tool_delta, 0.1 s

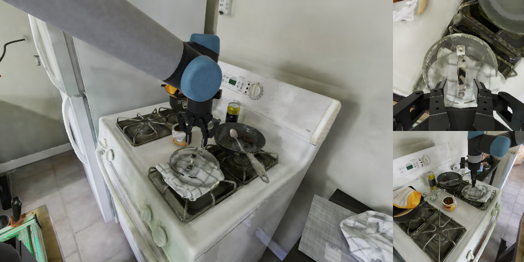R 26 354 495, 0 100 -10, 94 -3 -34, 40. Camera 492, 4 54 84, 100 -7 0

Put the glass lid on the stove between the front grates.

R501500541502500501501
